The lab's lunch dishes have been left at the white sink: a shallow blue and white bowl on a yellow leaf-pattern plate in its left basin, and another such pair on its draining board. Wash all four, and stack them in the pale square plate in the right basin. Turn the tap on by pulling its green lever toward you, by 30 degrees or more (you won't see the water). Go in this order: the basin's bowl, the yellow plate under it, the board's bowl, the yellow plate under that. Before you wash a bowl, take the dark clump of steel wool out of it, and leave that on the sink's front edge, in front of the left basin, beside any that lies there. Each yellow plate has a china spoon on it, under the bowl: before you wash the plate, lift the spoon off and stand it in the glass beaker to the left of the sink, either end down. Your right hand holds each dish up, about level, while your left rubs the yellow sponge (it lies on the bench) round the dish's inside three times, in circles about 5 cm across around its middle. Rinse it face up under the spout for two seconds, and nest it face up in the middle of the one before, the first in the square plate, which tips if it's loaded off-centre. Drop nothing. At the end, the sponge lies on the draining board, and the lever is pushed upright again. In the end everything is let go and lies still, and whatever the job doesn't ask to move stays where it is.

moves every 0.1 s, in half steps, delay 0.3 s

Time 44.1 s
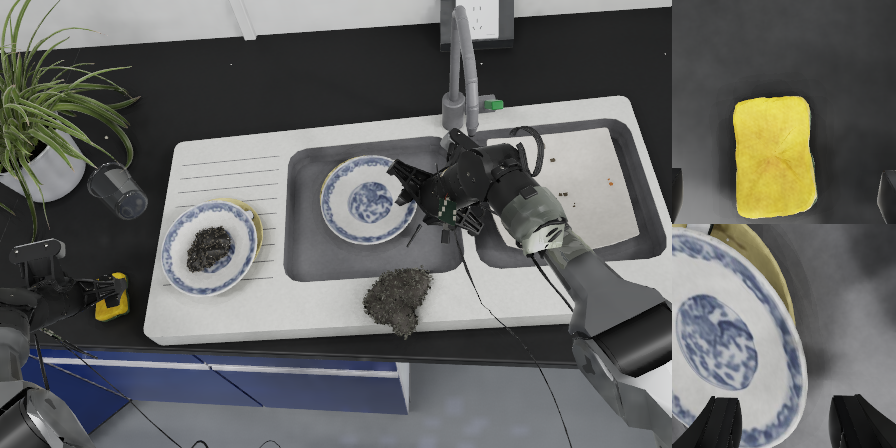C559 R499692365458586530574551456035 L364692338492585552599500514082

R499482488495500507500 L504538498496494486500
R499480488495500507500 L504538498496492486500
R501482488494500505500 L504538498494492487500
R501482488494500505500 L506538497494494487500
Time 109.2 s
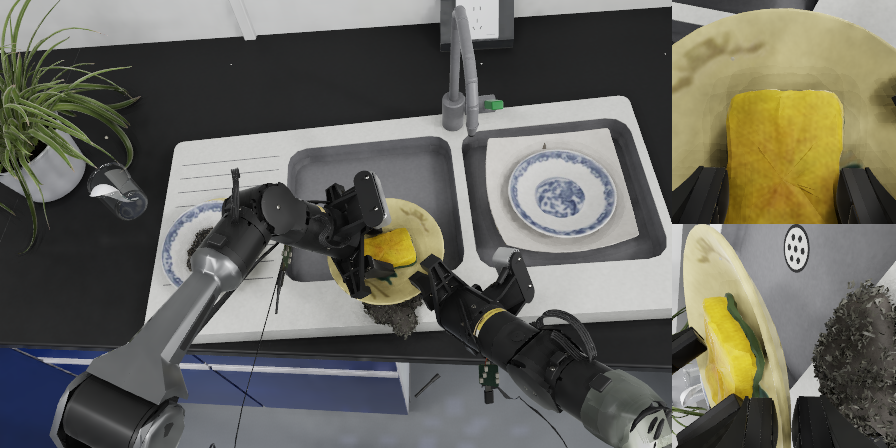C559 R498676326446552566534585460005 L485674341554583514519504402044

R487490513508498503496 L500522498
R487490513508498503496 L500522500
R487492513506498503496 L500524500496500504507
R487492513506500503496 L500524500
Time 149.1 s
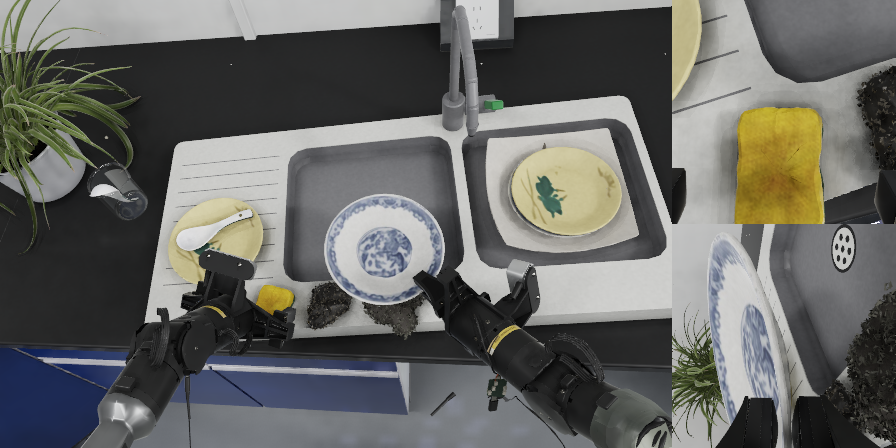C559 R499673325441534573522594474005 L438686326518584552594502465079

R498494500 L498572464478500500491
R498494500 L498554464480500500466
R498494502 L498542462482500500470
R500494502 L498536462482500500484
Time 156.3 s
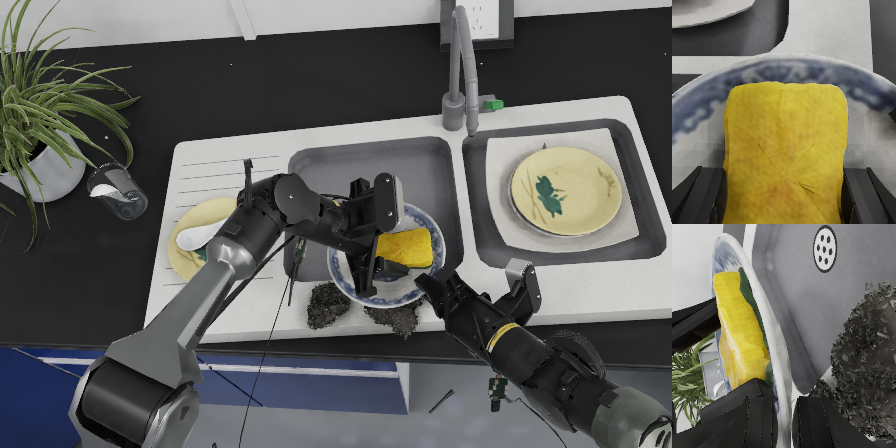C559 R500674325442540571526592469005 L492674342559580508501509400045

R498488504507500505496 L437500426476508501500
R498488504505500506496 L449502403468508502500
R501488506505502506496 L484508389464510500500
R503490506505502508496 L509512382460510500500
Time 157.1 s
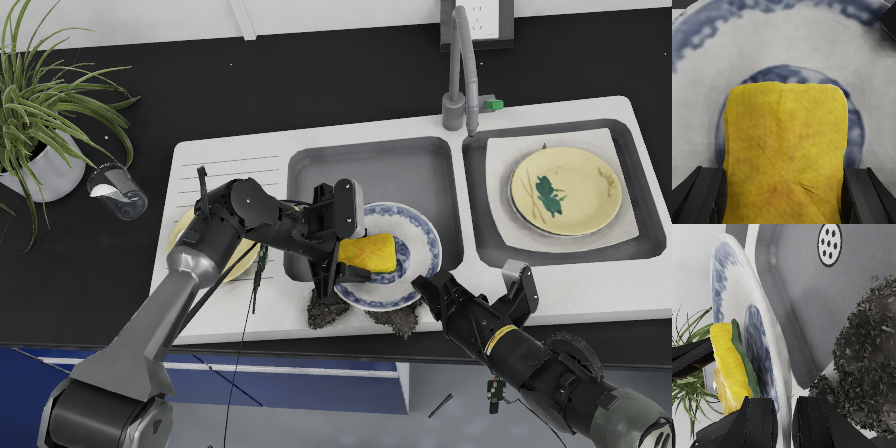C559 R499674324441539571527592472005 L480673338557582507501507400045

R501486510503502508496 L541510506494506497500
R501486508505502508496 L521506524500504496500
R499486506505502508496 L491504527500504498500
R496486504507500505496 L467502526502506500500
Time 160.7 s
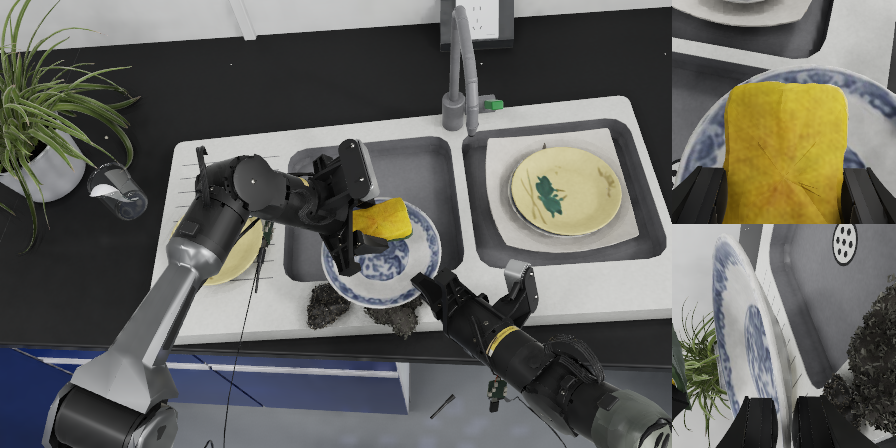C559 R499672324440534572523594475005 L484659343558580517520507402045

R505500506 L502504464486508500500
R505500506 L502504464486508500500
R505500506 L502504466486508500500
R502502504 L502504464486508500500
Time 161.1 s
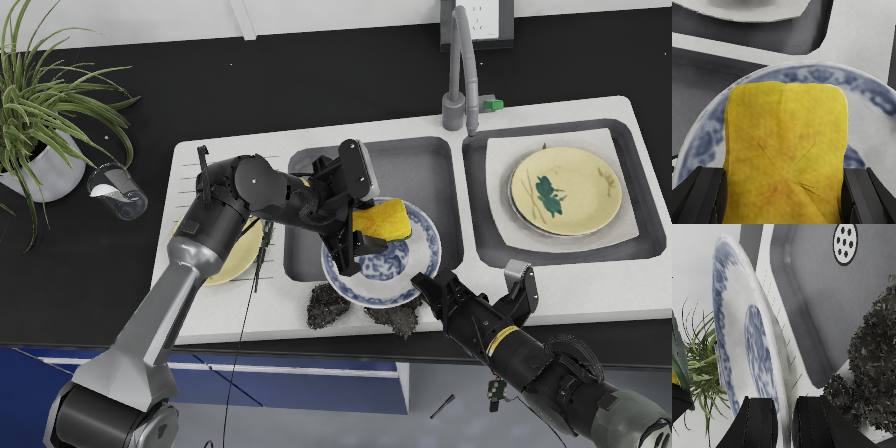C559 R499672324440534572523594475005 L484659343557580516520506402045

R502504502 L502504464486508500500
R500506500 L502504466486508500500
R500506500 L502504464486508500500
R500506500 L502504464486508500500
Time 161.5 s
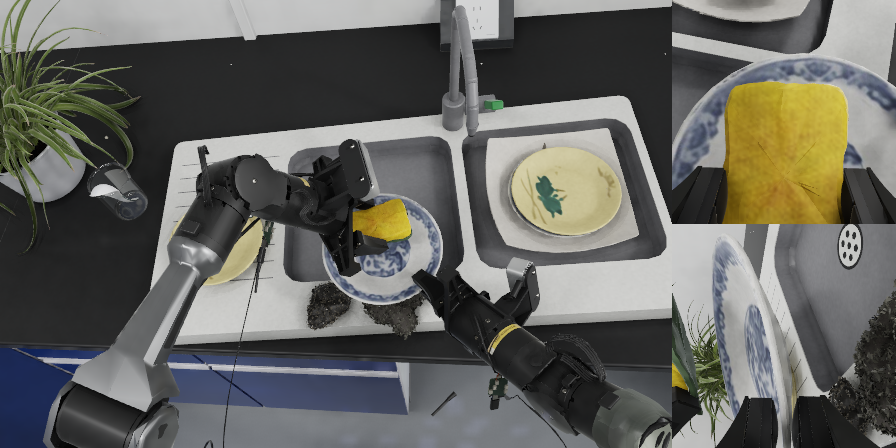C559 R499672325440533573521594475005 L484660343557580516520506402045

R500506500 L502502464486508500500
R500506500 L502502464486508500500
R500506500 L502502464486508500500
R500506500 L502502464486508500500
R500506500 L502502464486508500500
R500506500 L503502470488506499500
R500506500 L502500478492504499500
R500504500 L502498486494502499500
L501498488
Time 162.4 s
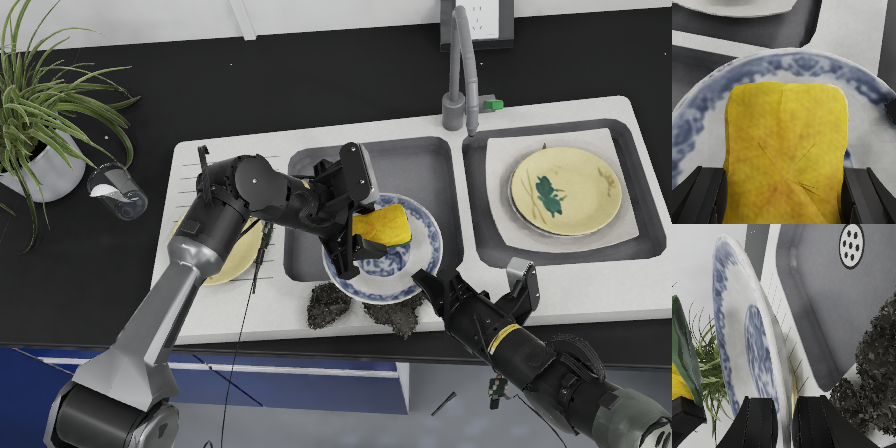C559 R499672325440533573521595475005 L484660341557581513518503402045

L501498488
L501498490
L501498490
R509504511498504498496 L487500491498488500500
R518508520496508496496 L473500493498476502500
R543508544496516496496 L435502493499448506500
R561506564496524496496 L403506493499424510500
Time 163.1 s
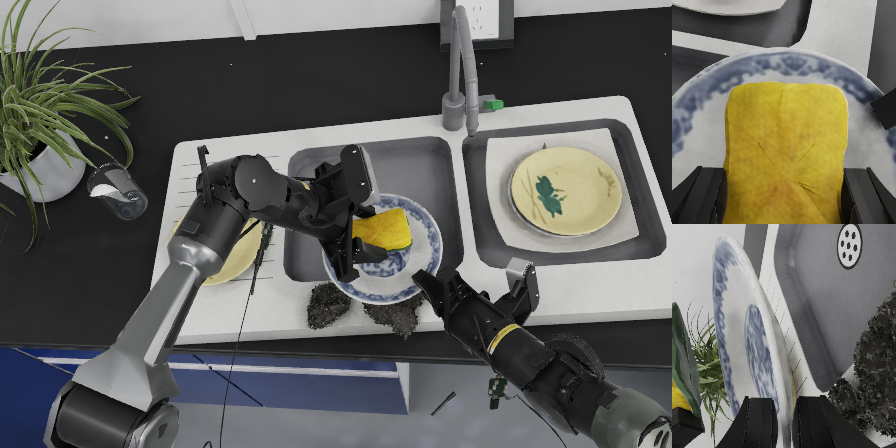C559 R499672325440533573521594475005 L484660340557581511518501402045

R584504583494530497496 L378508491499408508500
R597504594494534497496 L365510495499400506500
R596504588492532497496 L359520496498402504500
R587504579494528497496 L354532494498404502500
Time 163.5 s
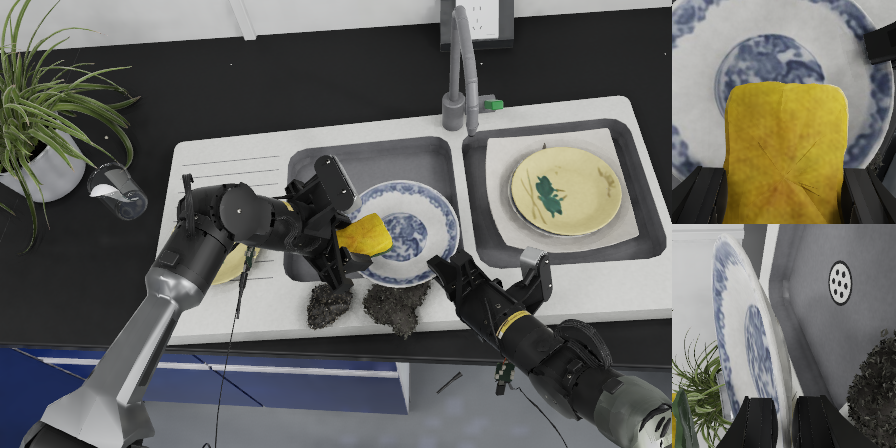C559 R506673333448535578520594471005 L475660336549583525544501410045

R563502557494520497496 L367568495500422502500
R543500540496514498496 L377598496500440502500
R522498520498508498496 L403632499500466504500
R511496509 L422652501499484508500
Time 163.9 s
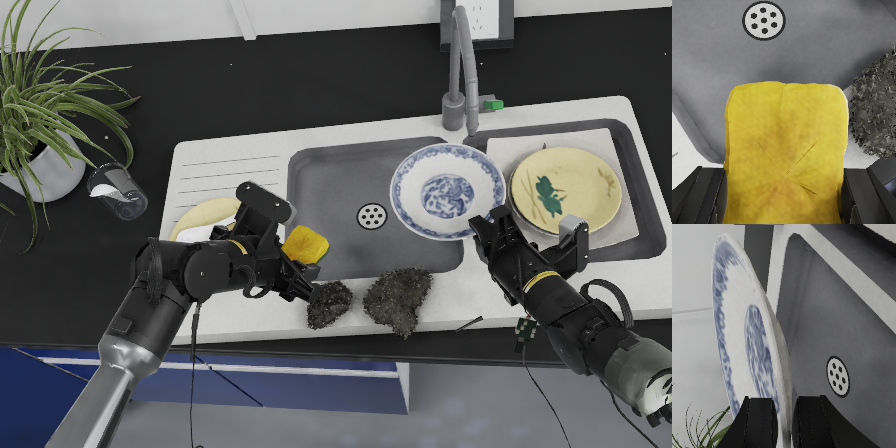C559 R521675347463539584516592465005 L454663332529585544584499446045

R506494503 L444644502501494510500
R506492503 L458632503501498510500
R504492504 L472600503501500510500
R504492502 L480574504501502508500
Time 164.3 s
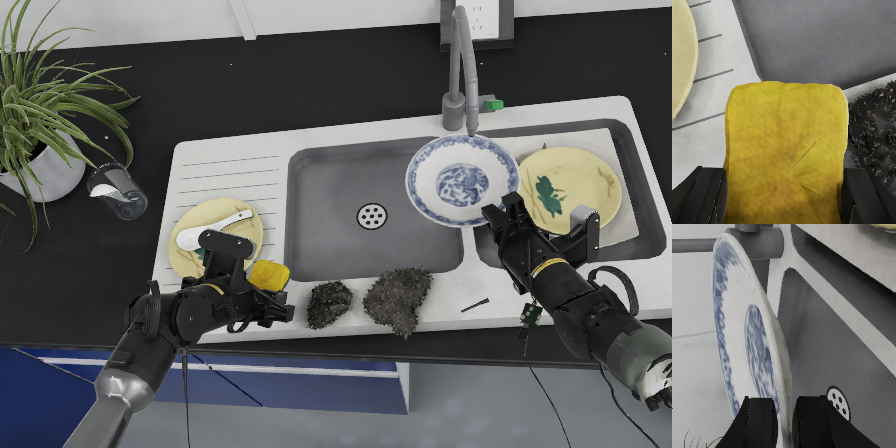C559 R525675350467540585515592463005 L439683329520586547594497465045

R504492502 L484546504501502508525
R504494502 L486530504499502508525
R504494502 L488522499499502508514
R504494502 L488520497497502506500
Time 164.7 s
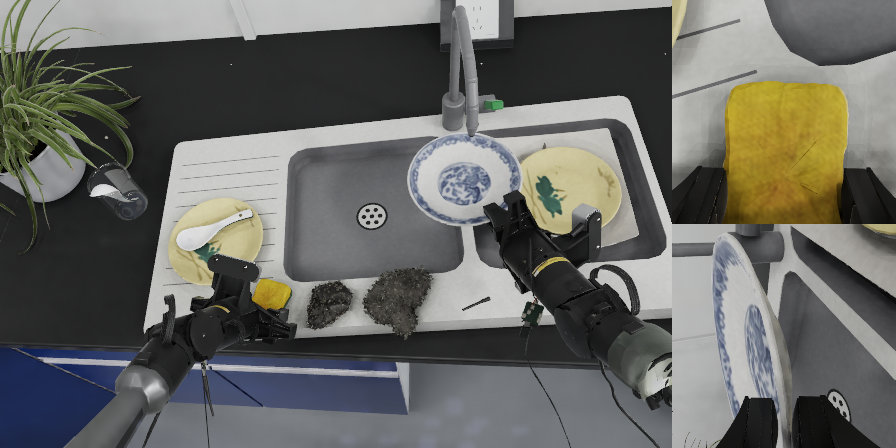C559 R526675351467540586515592463005 L437697328519586548594499466050

R506492501500502500496 L488496501499504506500
R506492503 L491472505500504504500
R506494503 L489432507500498502500
R508494503 L483400510498492500500
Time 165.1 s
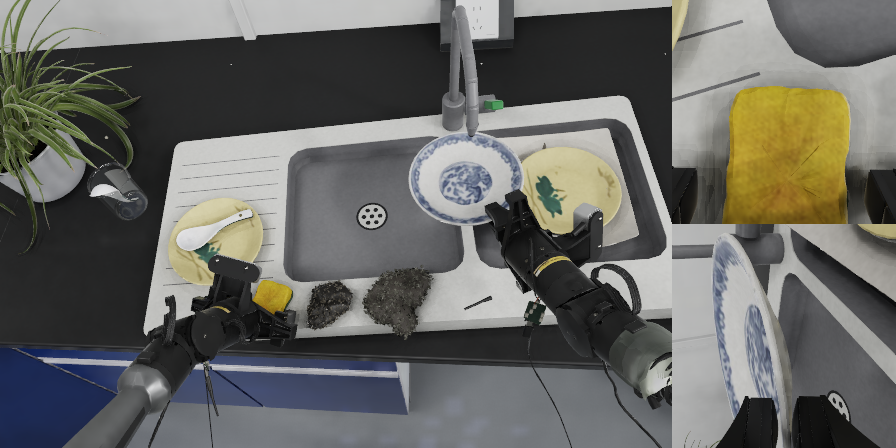C559 R526675351467540586515592463005 L437697329518585549594499466069

R508492503500502500496 L464412522487464489500
R506492503 L447436532477438476500
R506492503 L434470544472414465500
R506492503500502500496 L429494548467404459500
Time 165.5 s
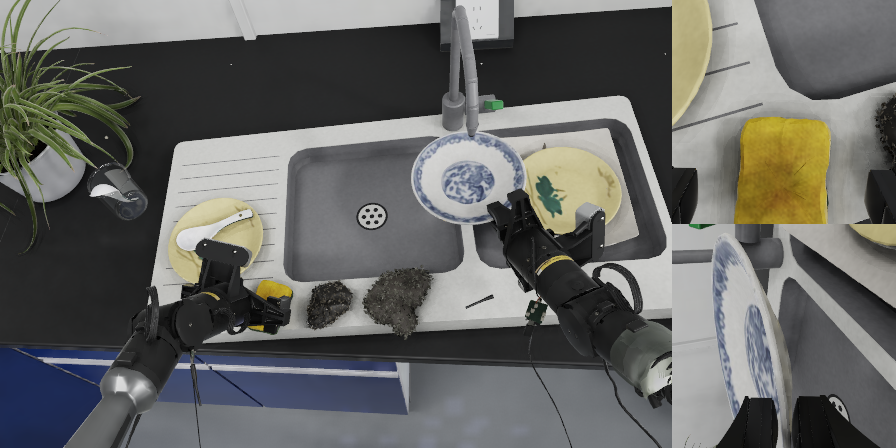C559 R527676351468540586515592463005 L437685331520584550595496469069

R506492503 L427510550467400455500
R504492502 L427512550467398453500
R504492504 L427510550469398453495
R504492504 L431508548468396451495
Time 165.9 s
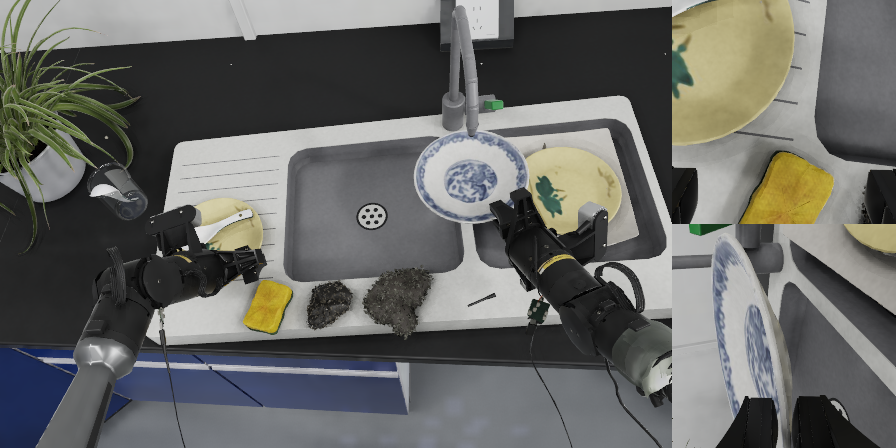C559 R528676352469540586514592463005 L429676337517587547595473517069

R504492504 L433506546468396451495
R504492502500502500496 L435506545466396451500
R504492502 L434504544466396451500
R504492502 L436504541466396451500
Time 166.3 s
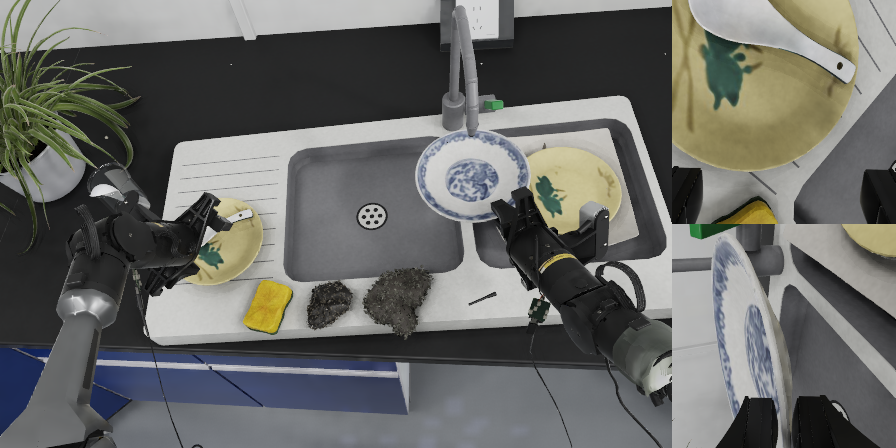C559 R528676352469540586514592463005 L420675346516589542558457569065

R516488502498504500496 L440514537465400456500
R528484503496508500496 L443524532465406458500
R559488508490516497496 L459542515471436471500
R584488511483522496496 L476554501478466484500
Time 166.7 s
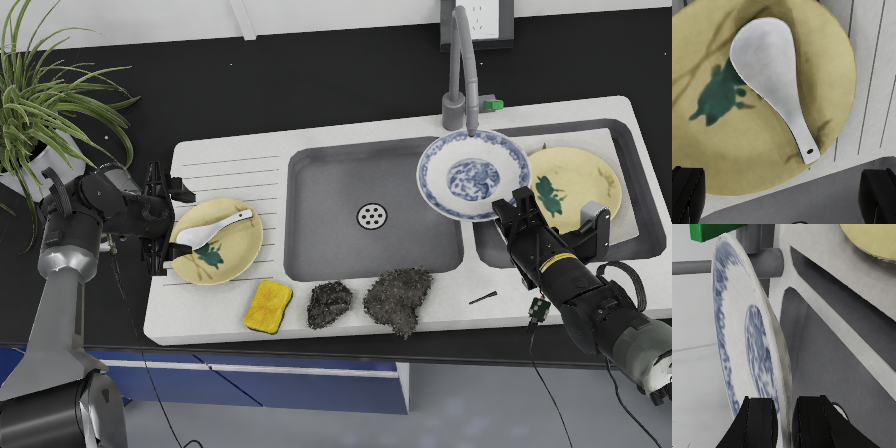C559 R529676352470540586514592462005 L412674356518591537496463593063

R610492514477526494496 L487542491485488496500
R622496515473530495496 L491524489492496499500
R616512511473528495496 L492512487494498501500
R604526509471524495496 L492510487494498503500
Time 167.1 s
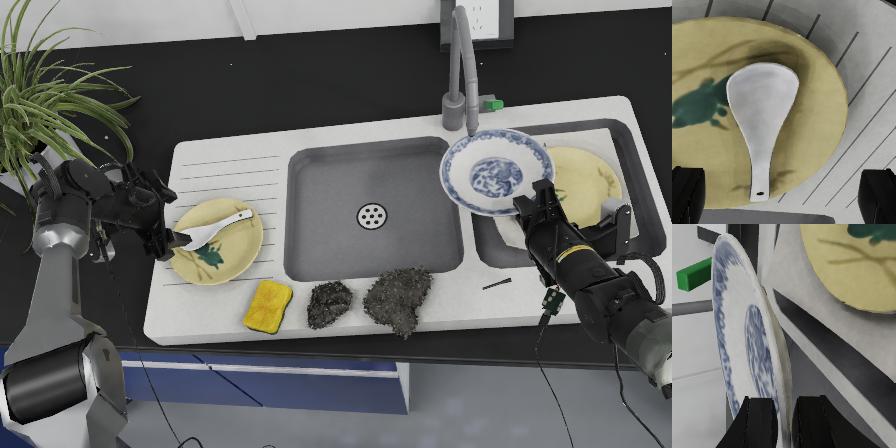C559 R539677354478547585512588454005 L406679361520593532460479589063

R571528504477518496496 L492510485494498503500
R548530499481512496496 L492510485494498503500
R524520495488506497496 L492510485494500503500
R511508495494502499496 L492508485494500503500
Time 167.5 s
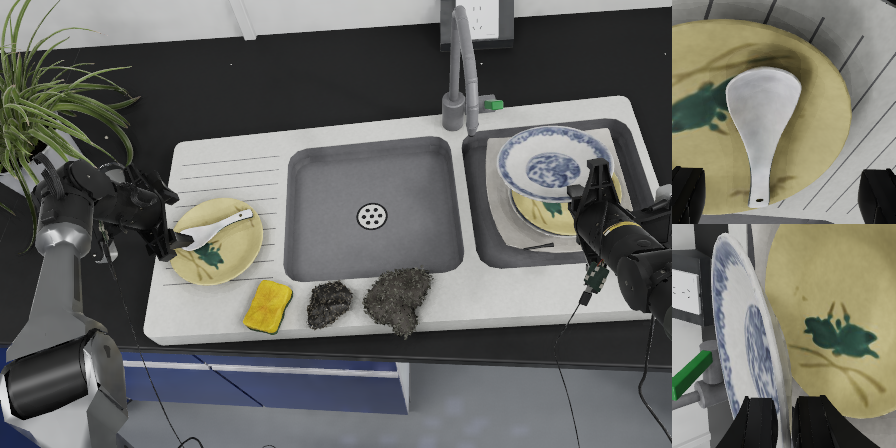C559 R557679357492559581506581442005 L407680361521593531459479589063

R506500495 L492508485494500503500
R504496496 L492508487494500503500
R504496496 L492508487494500503500
R503496494 L490508485494500503500
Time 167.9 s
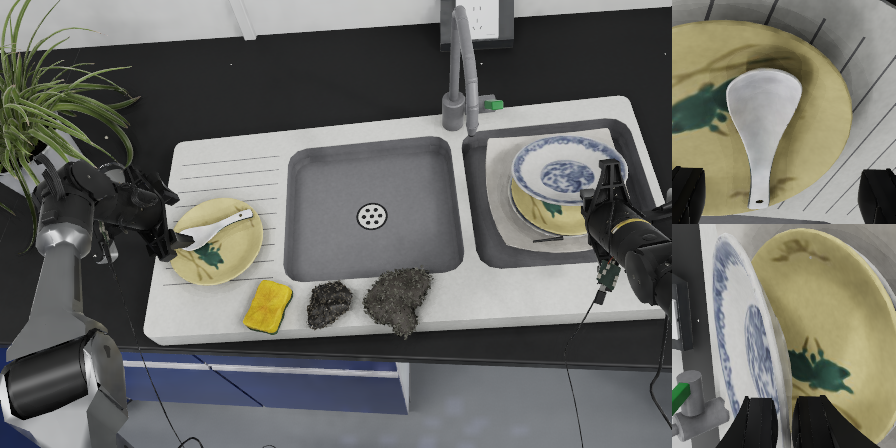C559 R561683358496563578505578437005 L406680361521593531459479589063

R504496496 L490508485494500503500
R504496496 L492508485494500503500
R503496494 L492508485494500503500
R503496494 L492508485494500503500
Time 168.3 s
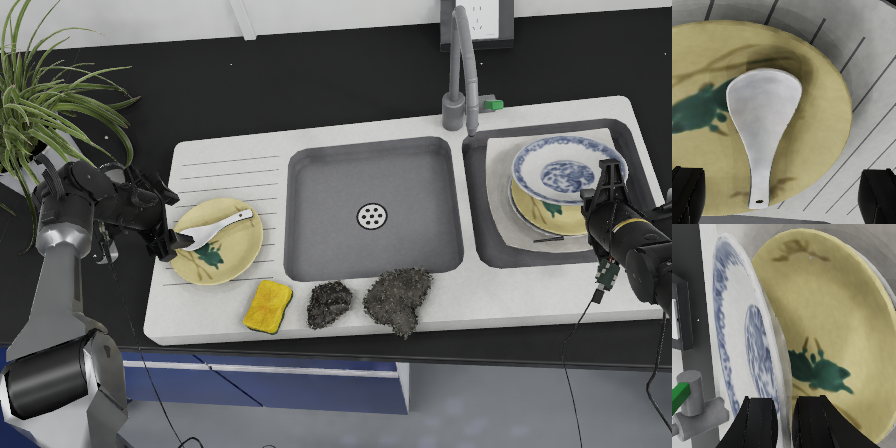C559 R561683358495563578505578437005 L406680361521593531459479589063

R501496494 L491508487494500503500
R502496496 L492508487494500503500
R502496496 L492506487494500503500
R503496494 L492506487494500503500
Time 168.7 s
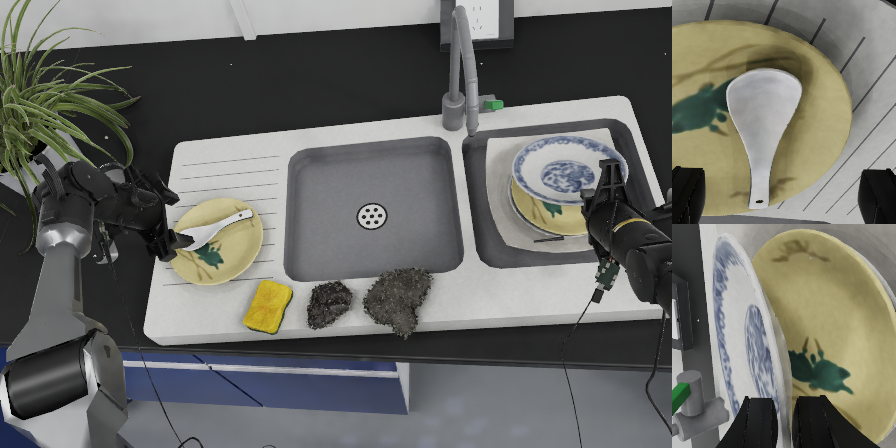C559 R561683358495563578505578437005 L406680361521593531459479589063

R501496494 L492506487
R501496494 L492506487
R502496496 L492506487
R502496496 L493506489
R501496494 L495504491
R501496494 L497502494
R502496496 L500502496
R501496494 L500502496
R501496494 L500502496
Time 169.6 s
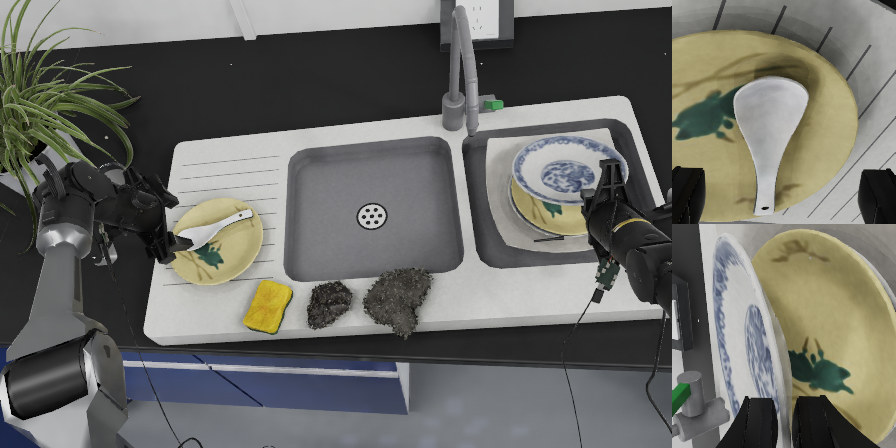C559 R561683358495563578504578437005 L406681360520593529459481589063

R502496496 L498500496
R501496494
R501496494
R503508494 L498510498496502498500
R503520492 L498520498492502497500
R503532490 L498536500487504495500
R503540490 L498546502485506496500
R503536490 L496550504487508495500
R501530492 L497550508487508495500
R504536481479500496509 L497540508491506495500
R505548471461502496500 L499532508494504497500
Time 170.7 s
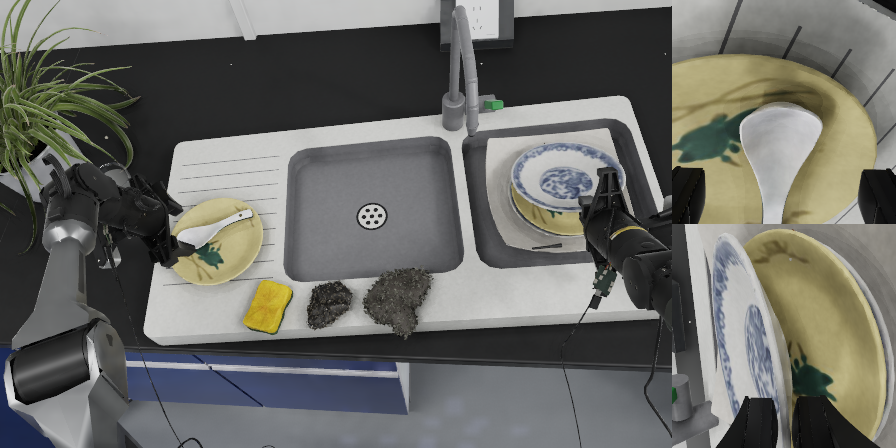C559 R561687357495563578504578438005 L405687360522595523459488590063

R506548465447502496514 L502520502496504496489
R506544461441502494505 L506516497496504496489
R506542459443500494500 L507520493494504497462
R505538457449500496500 L507522489494502497467
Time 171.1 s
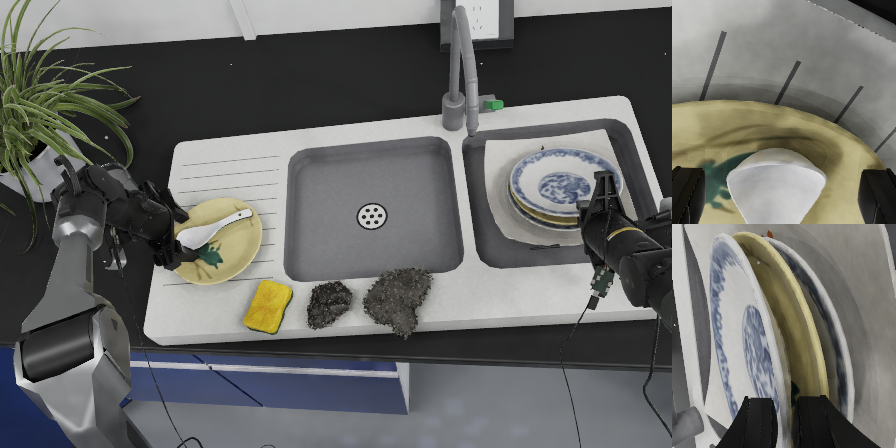C559 R562690357496567574504574433008 L404694361524595518461492592061

R506526445461500496510 L507522489493502495478
R509514433472500497511 L507522489493502495478
R499492418484498498514 L506502485498500498478
R487476405492494499509 L508482483502500500490
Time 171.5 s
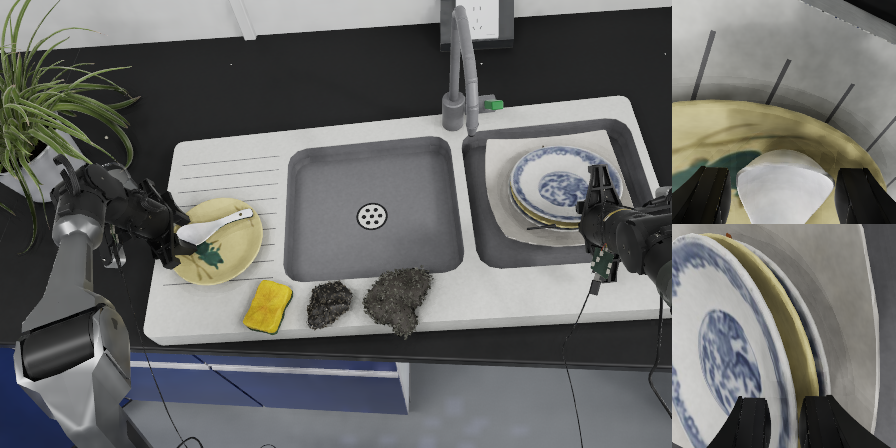C559 R562693356497581559506559419013 L404694361524595518462492592042

R461462388504486500505 L512450479513502505490
R440452376514480500500 L512416479523504509490
R410454381517470504500 L511396495539522526490
R397462391515466504500 L513392509547542541490
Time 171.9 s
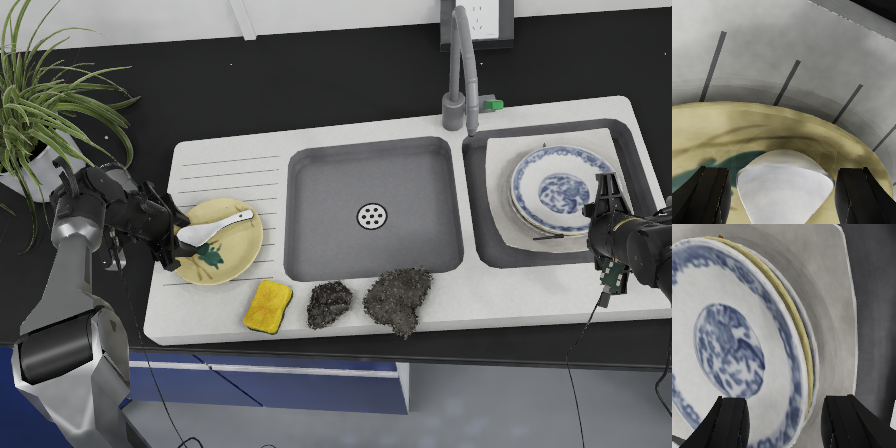C559 R562687348497580560507560420029 L405693360524595519462492592042

R383482408508460503506 L517410522548560553490
R373498422502458502506 L515426528547570561490
R366508436500456500507 L510434535548572567490
R361514445498456500500 L508434539548572571490
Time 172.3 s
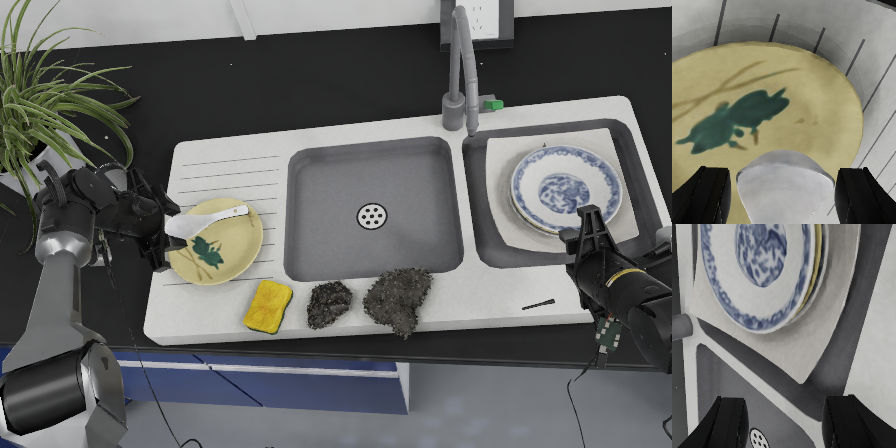C559 R549675334486569571515572433030 L406680357517593531471474592042

R367514446498458498505 L503432544551568575490
R372514450500460496500 L499428548555566576490
R403520458495470494500 L492428553559560578490
R434524469493478493500 L488426558563554582490
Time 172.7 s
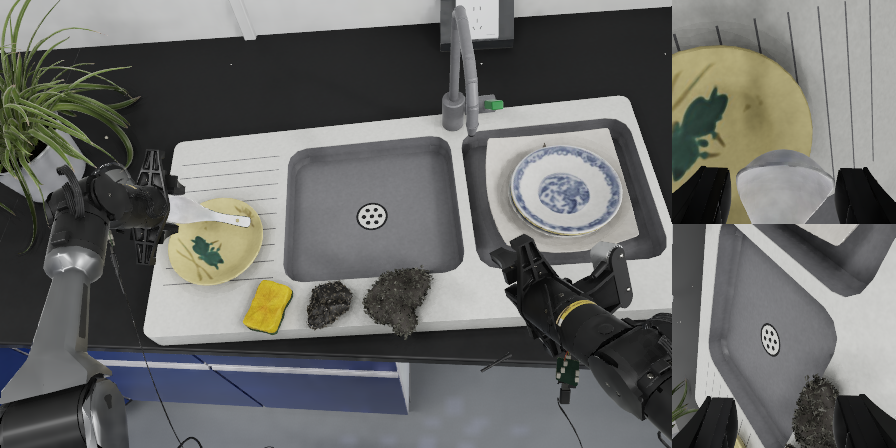C559 R523668324462560571529580447040 L408670360503586550524450583042

R470530479491488491500 L482426558566546583490
R488534485491494491500 L477422561570542585490
R499538488489498491500 L473428561572534587490
R503538490489500489500 L467432562574526586490
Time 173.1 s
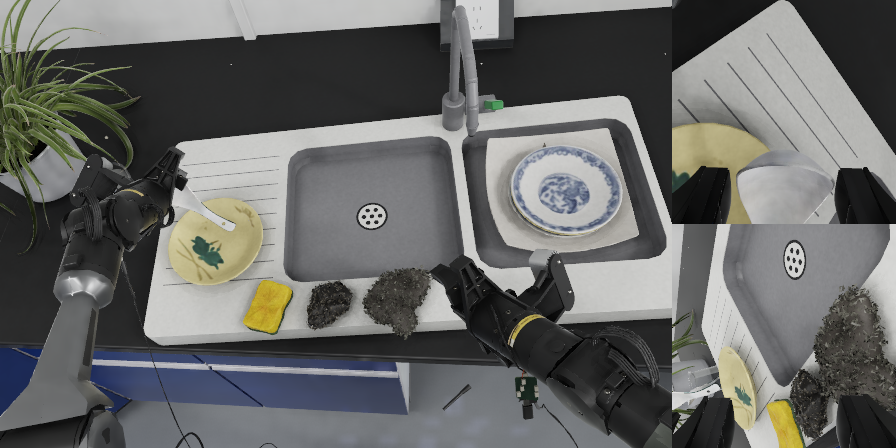C559 R506665319449556566535583457042 L406665366493570571567450555042

R503540490487500489500 L462430561576516584490
R505542489487500489500 L462428557578510584490
R505542489489498487500 L471430545568506573490
R505540489489498487500 L480428534559502558490
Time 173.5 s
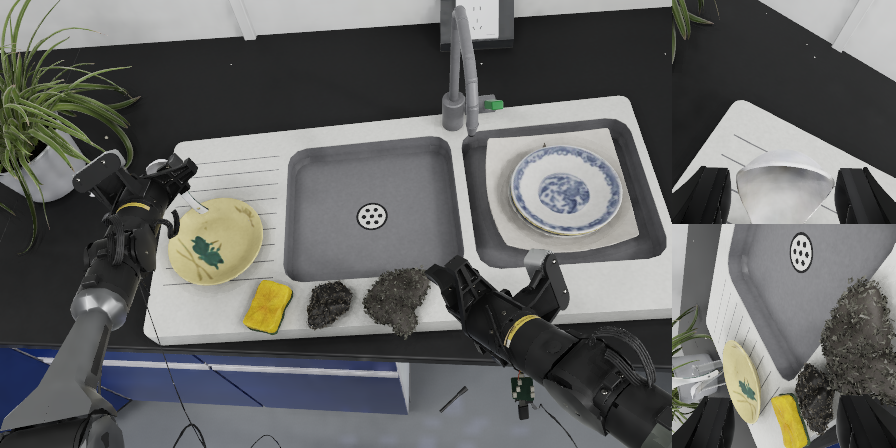C559 R505665319448555566535584458042 L402662373486541590592471527042

R505540489489498489500 L490432521545502539490
R505540489489498489500 L499438510533502525490
R503540488487498489500 L502444504526504515490
R503542488487498489500 L504446504523504511490
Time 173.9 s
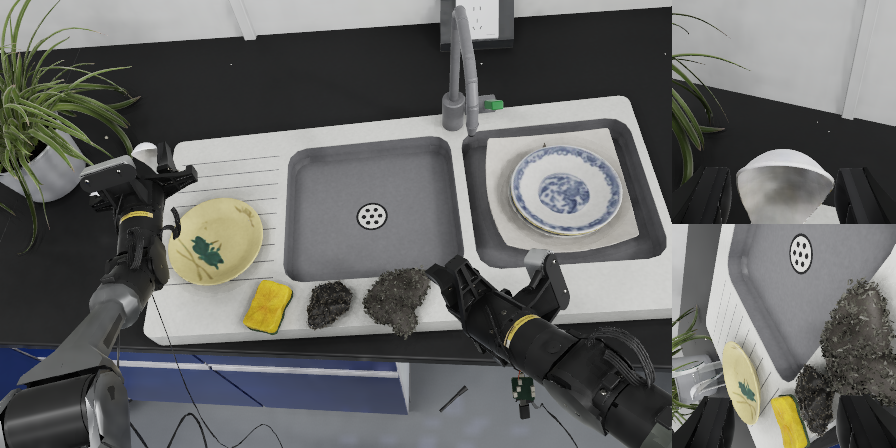C559 R505665319448555566535584458042 L395660380481512597598497520042

R503542488487498489500 L506448503521504512490
R505542487487500487500 L506448503521502510490
R505542487487500487500 L506450503521502510490
R505542489487500489500 L504448504521502510490
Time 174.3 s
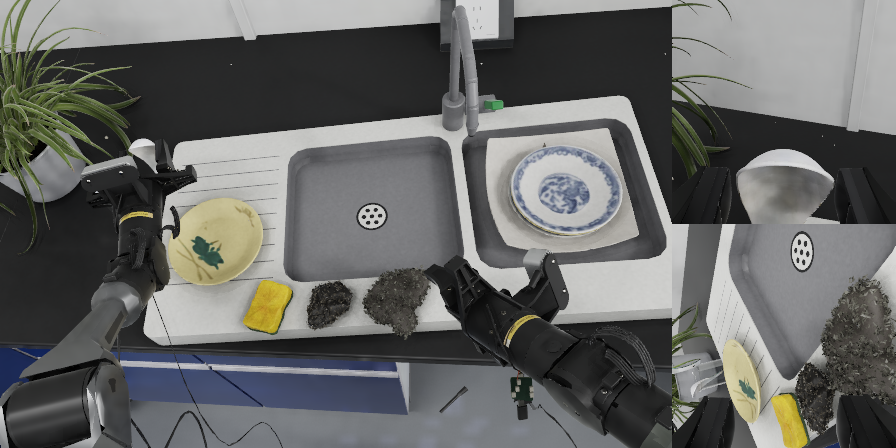C559 R505665319448554566535584458042 L395659381481508598598501519042

R505542489489498487500 L502448504521502510490
R505542489489498487500 L502450504521502510490
R505542487487498487500 L504450504521502510490
R505540489487498489500 L504448504521502510490
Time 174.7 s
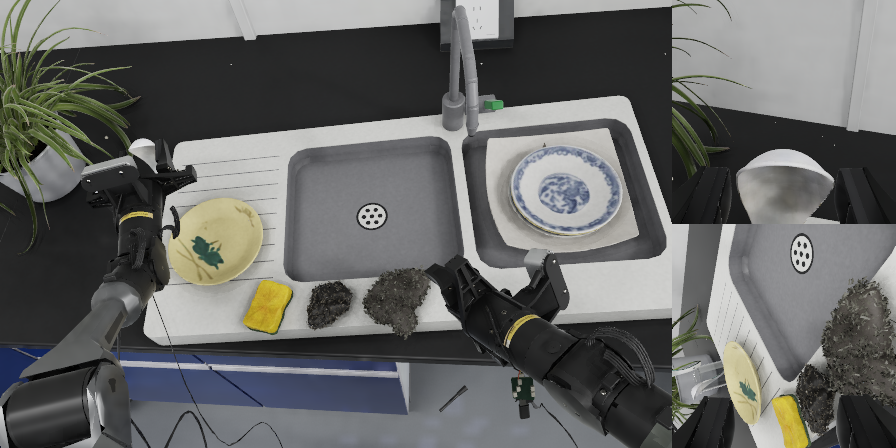C559 R505665319448554566534584458042 L395659381481508598598501519042

R505540487487498489500 L504448504521502510490
R503540488487498489500 L502450504521502510490
R505542489487500487500 L502448504521502510490
R505542489489500487500 L504450504521502510490
